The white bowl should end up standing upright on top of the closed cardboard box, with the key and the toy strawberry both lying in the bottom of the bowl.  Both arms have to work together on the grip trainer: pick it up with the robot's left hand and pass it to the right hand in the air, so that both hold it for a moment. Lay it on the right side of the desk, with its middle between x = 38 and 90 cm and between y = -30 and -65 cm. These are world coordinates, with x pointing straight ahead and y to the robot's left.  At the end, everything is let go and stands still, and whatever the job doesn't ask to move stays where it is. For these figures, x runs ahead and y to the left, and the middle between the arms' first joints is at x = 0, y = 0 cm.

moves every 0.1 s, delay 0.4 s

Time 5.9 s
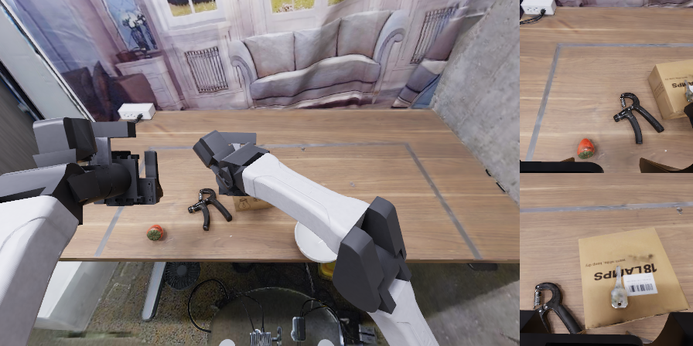C547 R480634359502571570600501497044 L428608335501567574600499499074

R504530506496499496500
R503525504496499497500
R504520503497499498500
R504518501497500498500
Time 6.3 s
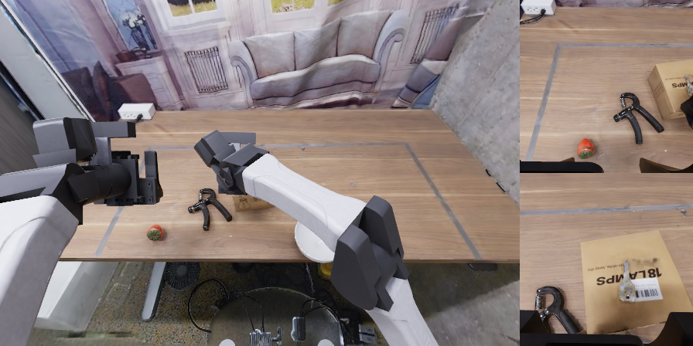C547 R479636361501571570600501497044 L428608335501567574600499499074

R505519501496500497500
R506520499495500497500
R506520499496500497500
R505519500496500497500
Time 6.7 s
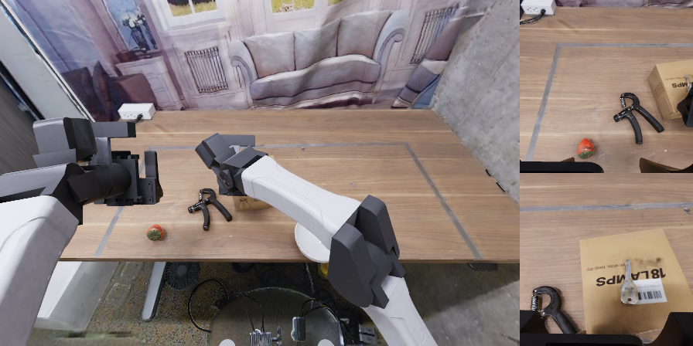C547 R478638362500570571600502498044 L428608335501567574600499499074

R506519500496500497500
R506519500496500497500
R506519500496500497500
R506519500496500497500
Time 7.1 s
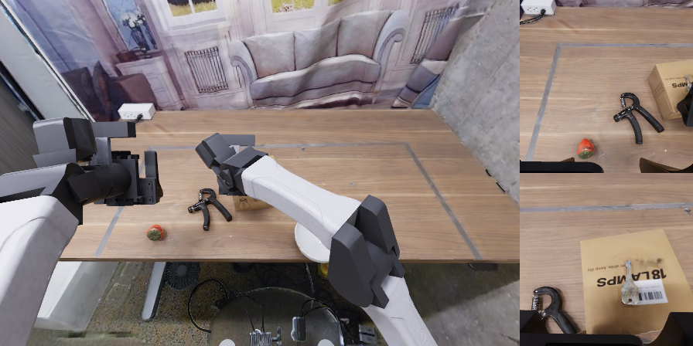C547 R478638362500571571600502498044 L428608335501567574600499499074

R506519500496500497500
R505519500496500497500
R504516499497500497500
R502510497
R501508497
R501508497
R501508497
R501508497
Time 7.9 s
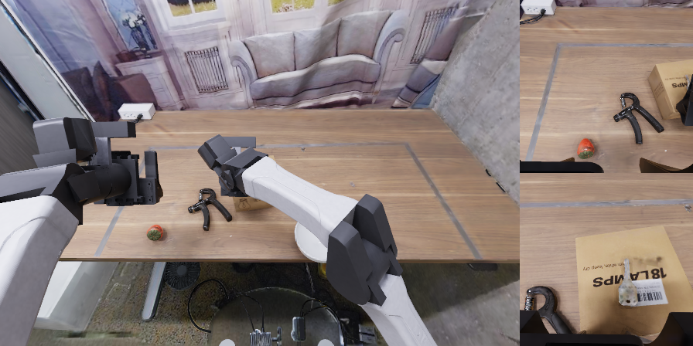C547 R479641363501572569600500498044 L428608335501567574600499499074

R501508497
R501508497
R501508497
R501508497
R501508497
R501508497
R503489500
R505471502
R510469518503501501500
R512470534509502504500
R516475535509503504500
R514488529507502502500
R508496522506501502500
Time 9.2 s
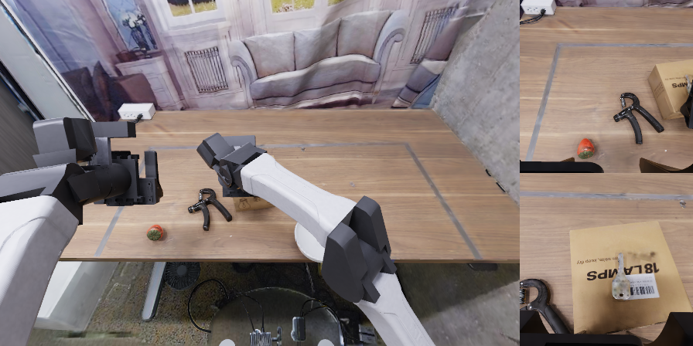C547 R482639362505575566600495498045 L428608335501567574600499499074

R504502516505500501500
R504506508
R504505506
R503503505
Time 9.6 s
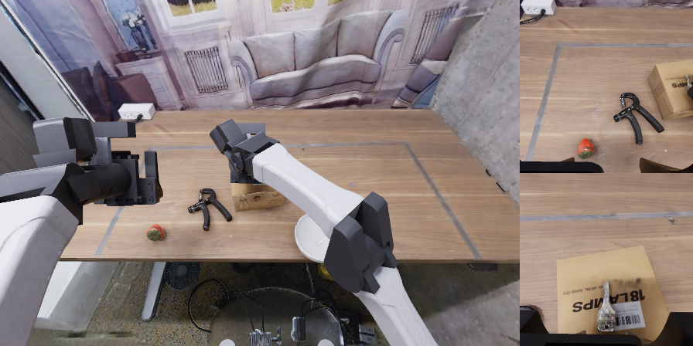C547 R486636372504570571600499495045 L428608335501567574600499499074

R502504504
R502503503
R503504503
R504507502
